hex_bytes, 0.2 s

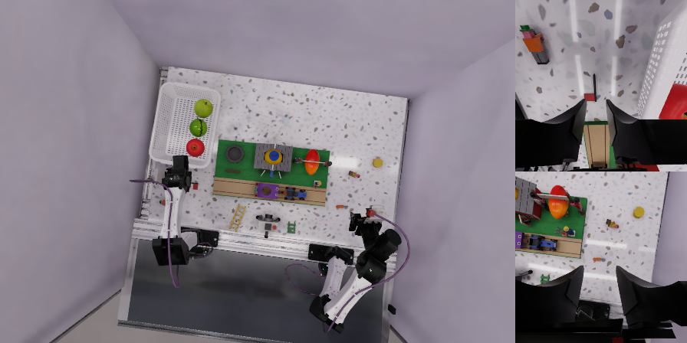R 376 1191 -116, -2 66 75, 100 0 2, 53. L -324 1353 10, -37 93 3, 12 2 99, 35. Camera 1429, -1 100 4, 100 1 0

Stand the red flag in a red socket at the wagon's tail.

8008008008008008006227F47F58038008008009A1
